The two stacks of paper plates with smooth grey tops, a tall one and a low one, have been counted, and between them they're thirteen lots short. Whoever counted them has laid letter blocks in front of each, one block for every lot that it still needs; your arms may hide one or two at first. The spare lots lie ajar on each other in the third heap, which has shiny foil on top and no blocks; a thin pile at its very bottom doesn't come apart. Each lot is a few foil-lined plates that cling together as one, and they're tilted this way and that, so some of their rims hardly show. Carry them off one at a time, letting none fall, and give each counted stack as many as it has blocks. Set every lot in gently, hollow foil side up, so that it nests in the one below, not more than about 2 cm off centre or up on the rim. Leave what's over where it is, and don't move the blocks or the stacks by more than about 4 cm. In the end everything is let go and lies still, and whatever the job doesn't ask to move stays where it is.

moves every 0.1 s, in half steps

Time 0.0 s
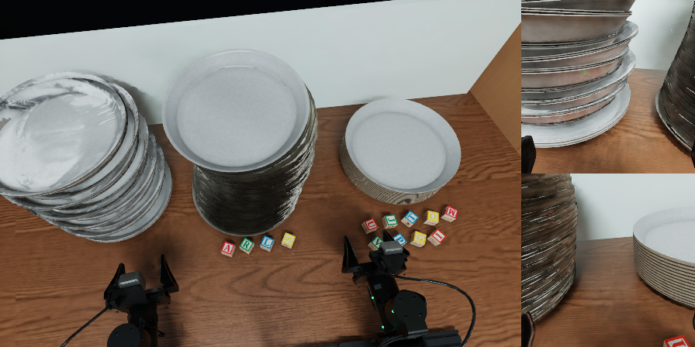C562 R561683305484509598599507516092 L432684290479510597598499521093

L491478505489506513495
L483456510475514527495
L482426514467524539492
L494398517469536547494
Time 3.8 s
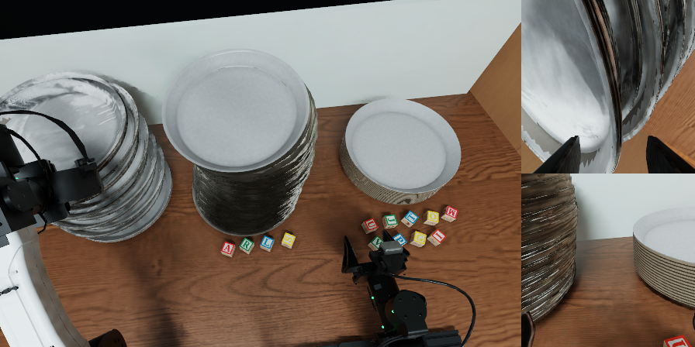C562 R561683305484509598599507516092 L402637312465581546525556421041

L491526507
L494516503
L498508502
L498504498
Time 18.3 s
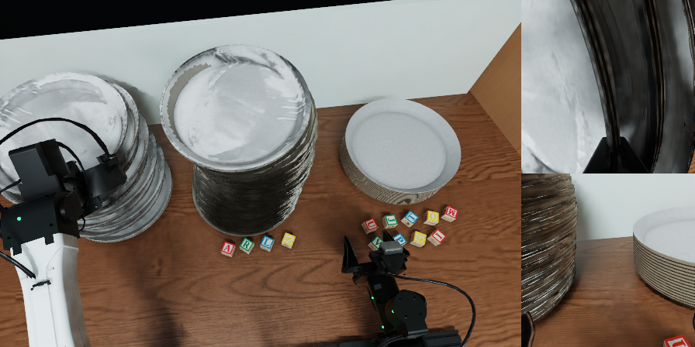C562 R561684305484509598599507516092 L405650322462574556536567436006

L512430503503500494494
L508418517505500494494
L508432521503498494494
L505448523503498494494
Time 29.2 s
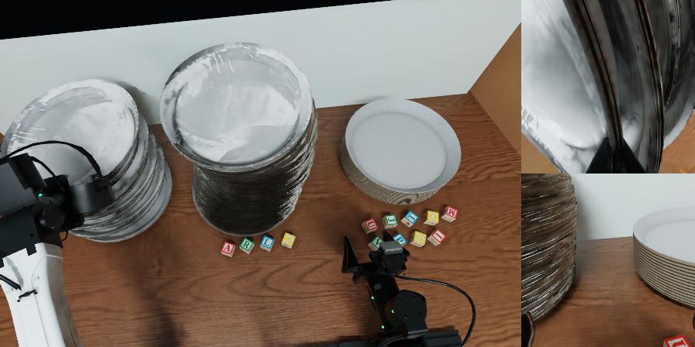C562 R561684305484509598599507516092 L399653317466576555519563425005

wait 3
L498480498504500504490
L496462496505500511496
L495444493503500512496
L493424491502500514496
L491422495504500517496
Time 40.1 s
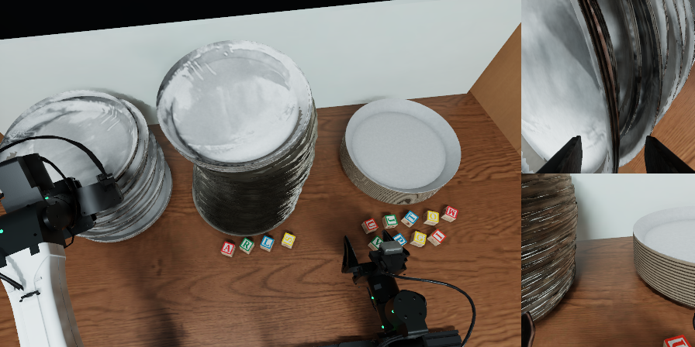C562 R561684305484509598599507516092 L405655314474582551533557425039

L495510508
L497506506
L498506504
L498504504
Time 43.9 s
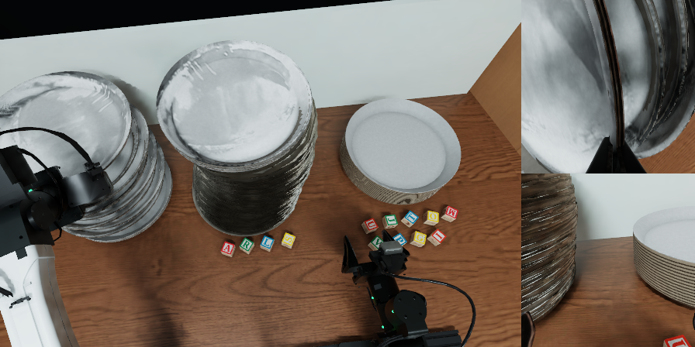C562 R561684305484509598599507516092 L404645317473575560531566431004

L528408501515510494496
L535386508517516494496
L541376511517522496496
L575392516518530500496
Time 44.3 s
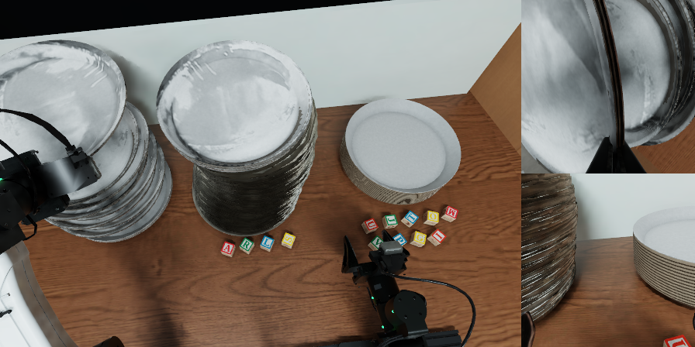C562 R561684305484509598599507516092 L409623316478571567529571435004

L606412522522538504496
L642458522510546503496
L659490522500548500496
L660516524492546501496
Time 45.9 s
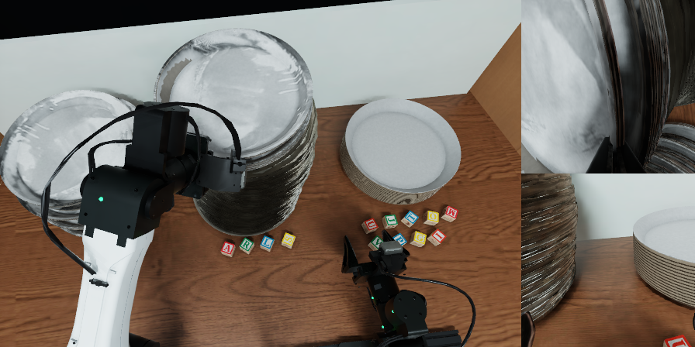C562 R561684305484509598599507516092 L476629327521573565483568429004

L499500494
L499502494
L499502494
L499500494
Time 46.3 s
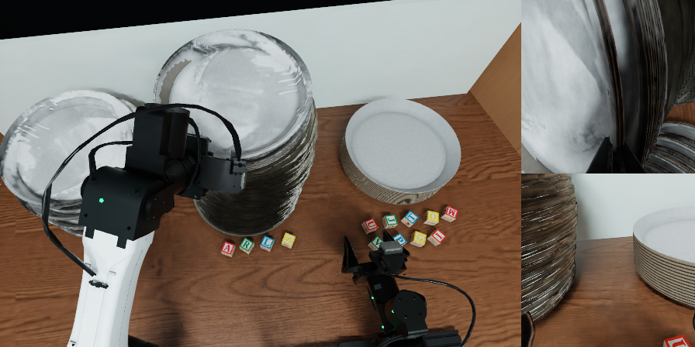C562 R561684305484509598599507516092 L476630327520573565483568429004

L498498496
hold
hold
hold
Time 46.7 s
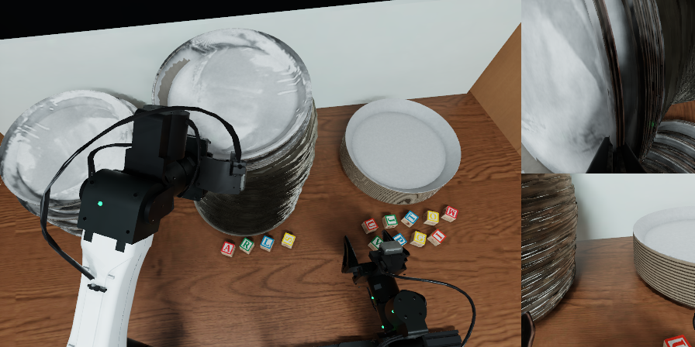C562 R561684305484509598599507516092 L476629326519573566483569430004

hold
hold
hold
L500498498500500500514
L500498498500500500509
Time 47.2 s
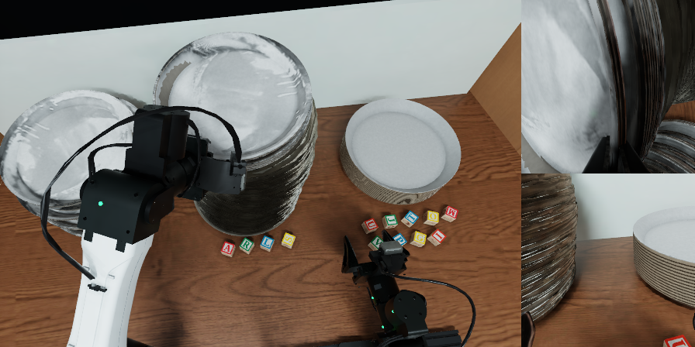C562 R561684305484509598599507516092 L476629326519572566482569430011

L499482494500500500506
L497468488
L491450477
L489452475502500500500
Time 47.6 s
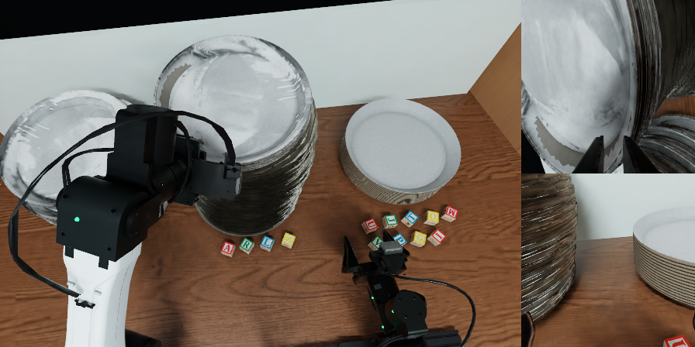C562 R561684305484509598599507516092 L475622322520571568483571431014

L454490479496486502500
L419520485494470503500
L379556484489454505500
L357564482492444503500
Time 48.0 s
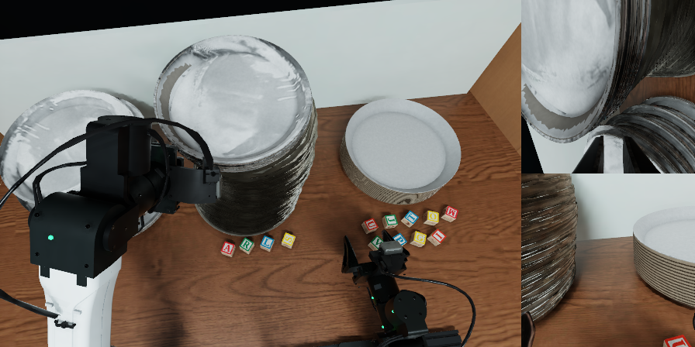C562 R561684305484509598599507516092 L462623318509571570492570429014

L349574479492440503504
L349580481490438503500
L351586483490438503505
L351586483490438503500
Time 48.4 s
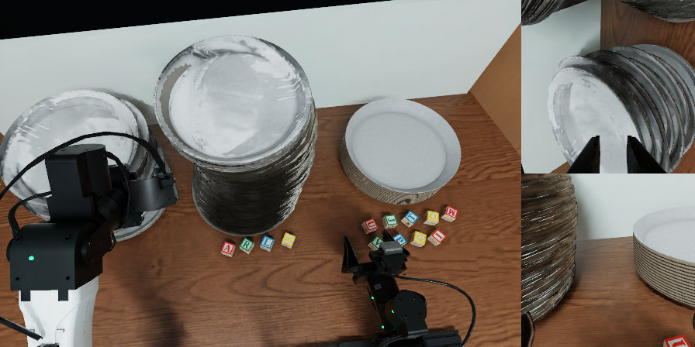C562 R561684305484509598599507516092 L438634315485572568514570430019

L359584484490440501500
L365584487492442501500
L393584500492450501500
L417586509490456499500
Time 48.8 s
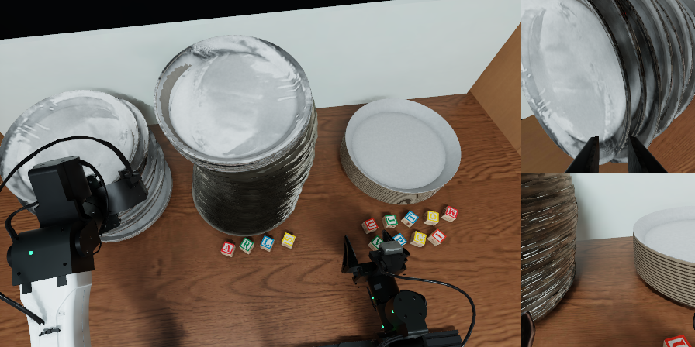C562 R561684305484509598599507516092 L419645314467572561530570435019

L446574516492472499500
L458570519490482497500
L471558511488488497500
L479542506490492497500
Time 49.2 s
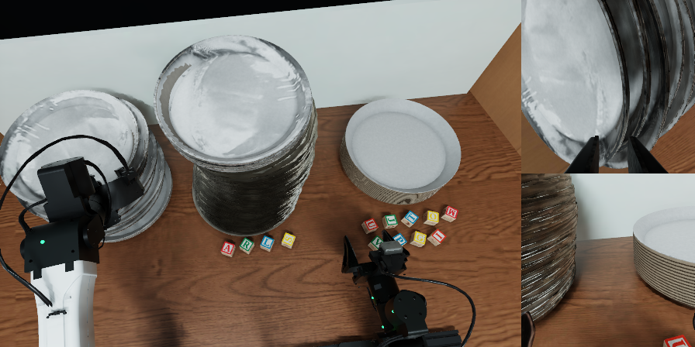C562 R561684305484509598599507516092 L414652317461572558536570438019

L486530502492494497500
L486526500492494497500
L486526498490494497500
L486526500492494497500
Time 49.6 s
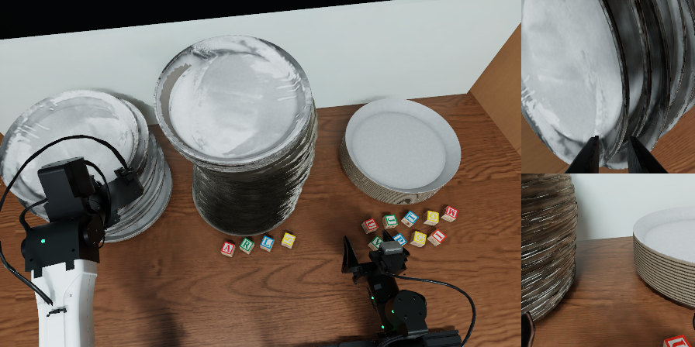C562 R561684305484509598599507516092 L413653317460572557537569438019

L490524501492496497500
L494518499494498497500
L498508500
L500504498
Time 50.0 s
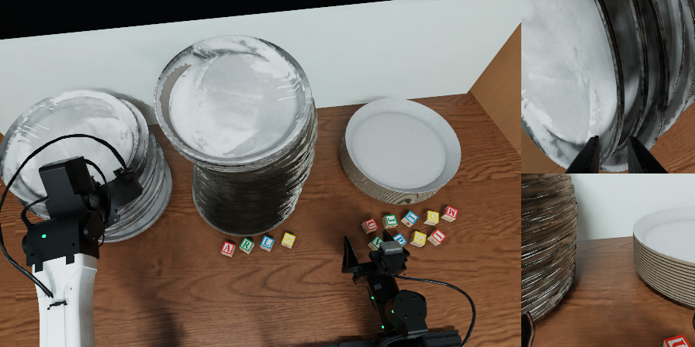C562 R561684305484509598599507516092 L412655317460573555539568437019

hold
hold
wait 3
L493516509500498500500
L488532519502496500500
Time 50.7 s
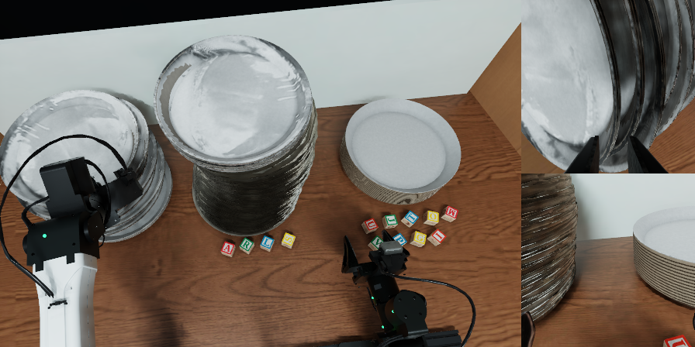C562 R561684305484509598599507516092 L411657317460574554539567437019

L483538526
L481534524
L484524520
L486518521
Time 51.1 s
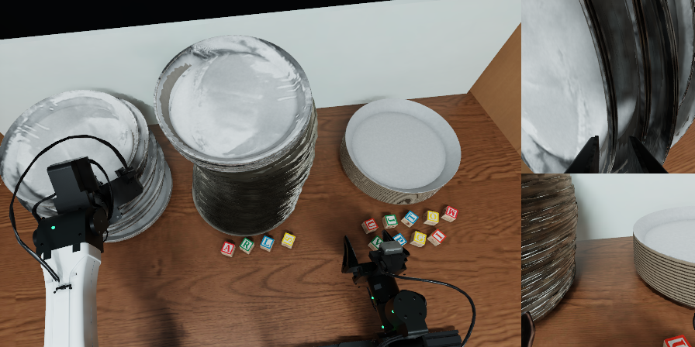C562 R561684305484509598599507516092 L408663321459574553541567438019

L490514519
L490514517
L495512511502504502492
L497512508502504502492
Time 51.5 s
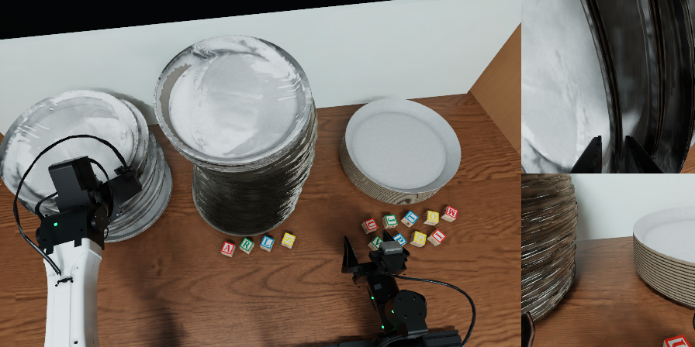C562 R561684305484509598599507516092 L407666322459574553541568439014

L499508506502504502495
L501500506
L502500504
L502498504
L502498504
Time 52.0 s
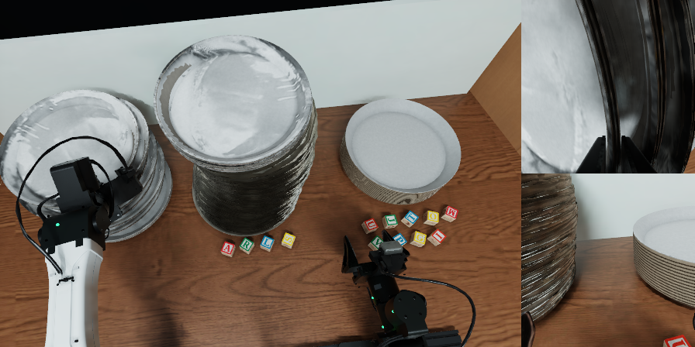C562 R561684305484509598599507516092 L406666323458573554541568439012

L502498504
L502498502
hold
hold
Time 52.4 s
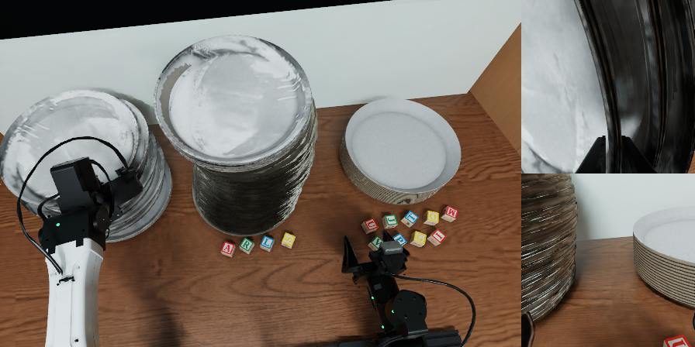C562 R561684305484509598599507516092 L406666323458573554540568439012

hold
hold
hold
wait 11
L502498500500500500494
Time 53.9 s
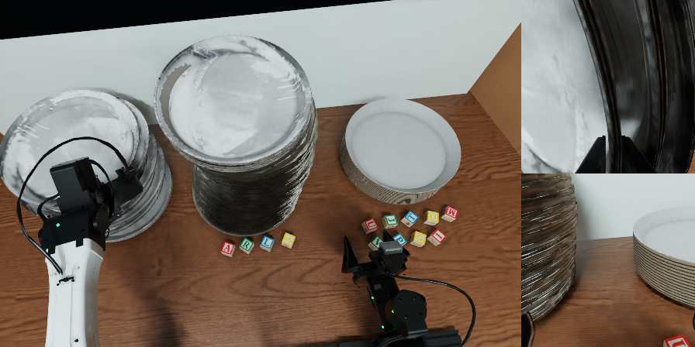C562 R561684305484509598599507516092 L406667323459573555539568438009

L502498500500500500494
hold
hold
hold
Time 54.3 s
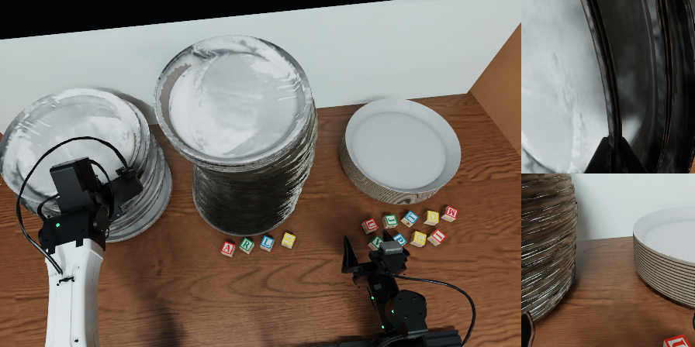C562 R561684305484509598599507516092 L407667323459573555540568439006

L500498500500500500505
L504476500500500498490
L508452501
L510430503500500496495
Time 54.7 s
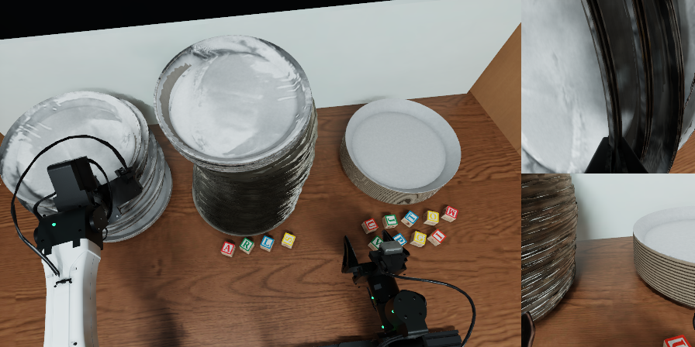C562 R561684305484509598599507516092 L407665322460575553541566437005

L507416513502500496495
L502422522506498497495
L501438524506498497495
L500464520504498496495
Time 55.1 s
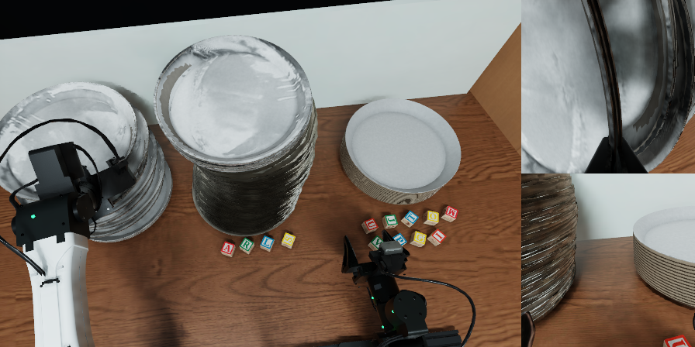C562 R561684305484509598599507516092 L408654321462577551542564435005

L500478520504498498495
L498486518506498499495
L498486516506498499495
L498486516506498499495
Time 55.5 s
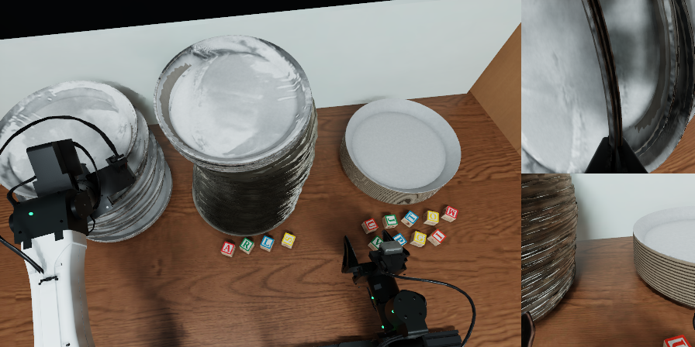C562 R561684305484509598599507516092 L409654322463577552542563435005

L496486514506496501495
L497490512
L497492508
L497494506
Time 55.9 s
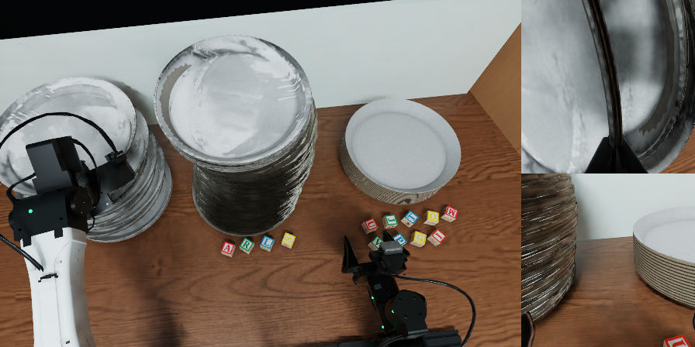C562 R561684305484509598599507516092 L409653323463577553543564437005

L498494504
L498496502
L496498502
hold
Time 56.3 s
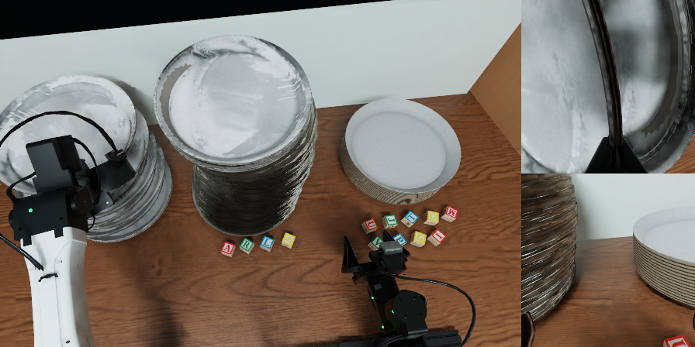C562 R561684305484509598599507516092 L409652323463576553543565437005

hold
hold
hold
hold
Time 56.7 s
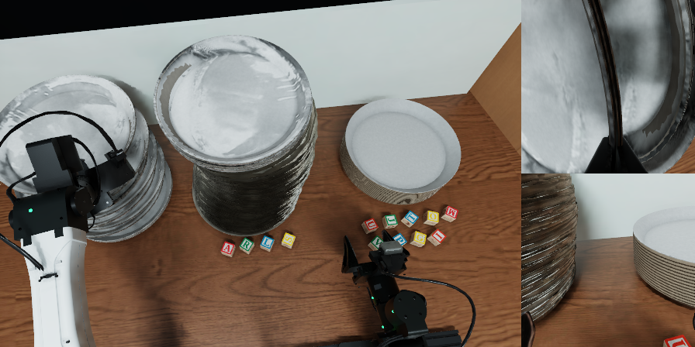C562 R561684305484509598599507516092 L409652323463576553543565437005

hold
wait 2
L500482496
L501464492
L494436479502510502495
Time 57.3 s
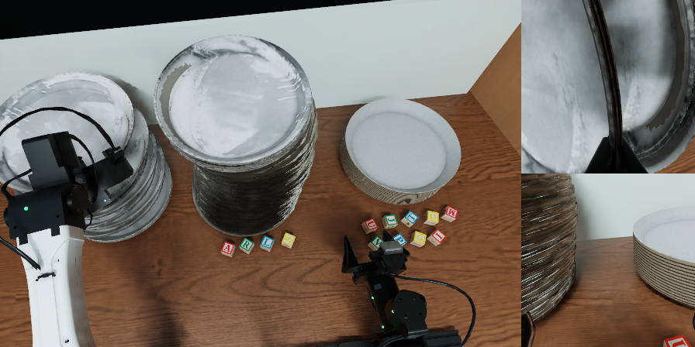C562 R561684305484509598599507516092 L409648323462576553543565437005

L485418470506518505495
R492478503495500508500 L474396459513528510495
R481454506488500515500 L473382455517538512495
R471416509483500526491 L489368453520546516495
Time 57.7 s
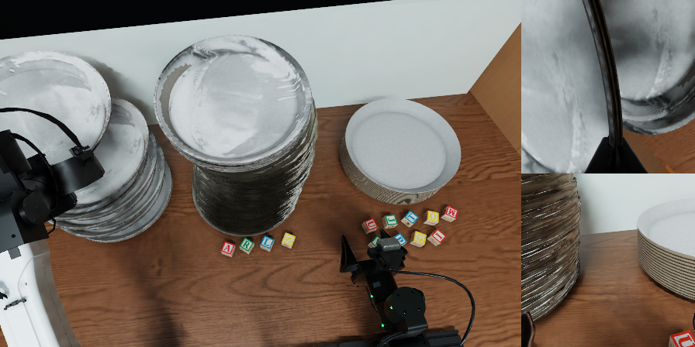C562 R559682306482515597598510517090 L401630316462569561534572440005

R469386511484502534491 L507354456524554519495
R466370512479504542489 L548362469526562519495
R462364516475506547493 L576376482526566517495
R456354517474506551489 L623416500521570514495
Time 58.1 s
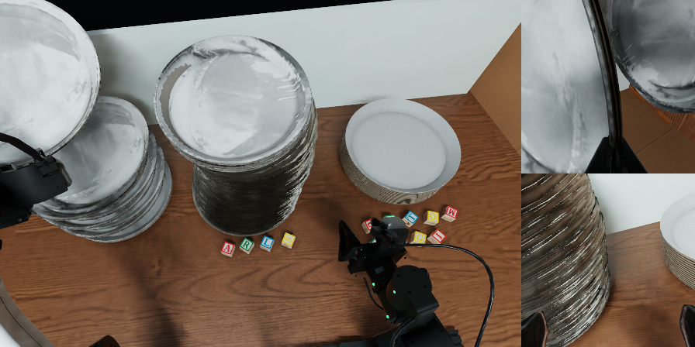C562 R552663307477526594594530515075 L405606309471555578511583446005

R454352517474506553492 L650446511515570514495
R454352517474508555490 L671486519507568513495
R452350517472506555493 L679500518505566513495
R450352517472506555489 L673512515503560512495
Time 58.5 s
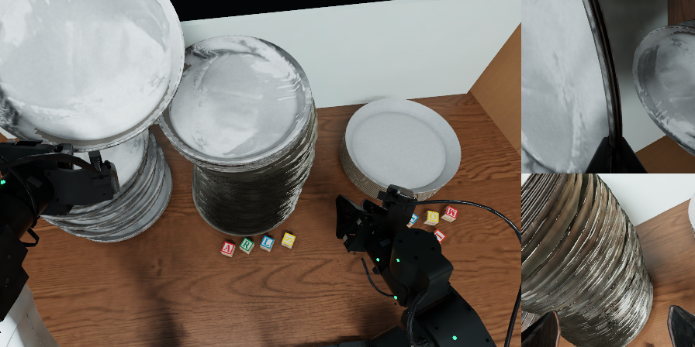C562 R545641310472537588585553505061 L432602315497548587485586452005

R446352516473504557492 L661520518500554514495
R440354513473500557490 L644526526502546516495
R438354511471498557493 L634528529502540516495
R437362509472498555491 L612524523502532514495
